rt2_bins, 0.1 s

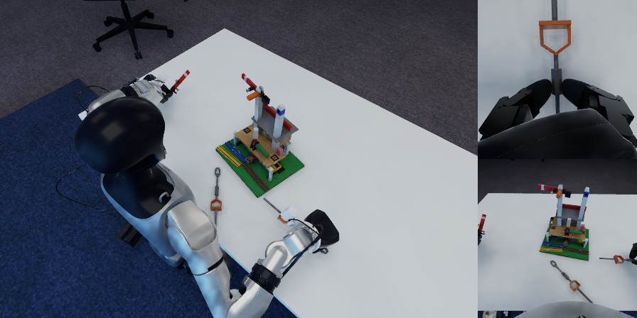R 230 -282 48, 4 31 -95, 100 -7 2, 11, tips -12 75 127, -11 94 124, -49 43 59. L 333 391 57, 60 -11 -79, 32 94 11, 18, tips 6 69 125, 7 94 131, 46 40 57. Camera -106 -358 794, 43 39 -81, 67 -74 0

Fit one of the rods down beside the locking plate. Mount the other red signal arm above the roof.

0 128 128 128 128 128 128 255 128 128 128 128 128 128 128 128 128 130 123 136 137 124 116 255 128 128 128 128 128 128 128 128 128
